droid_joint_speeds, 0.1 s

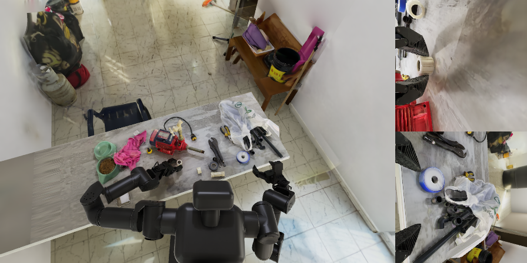R joints 18 -8 -27 -153 16 72 57, 382 -328 113, 79 23 -57, 27 -96 -2, 95. L joints -23 80 -50 -130 -111 -27 -12, 399 186 16, 54 -46 -71, 65 76 0, 38. Camera -86 39 1337, 48 2 -88, 3 -100 -1

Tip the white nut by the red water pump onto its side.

[0.00, 0.00, 0.00, 0.00, 0.00, 0.00, 0.00, 0.00, -0.22, 0.03, 0.32, -0.13, 1.32, -0.44, -0.58, 0.73]
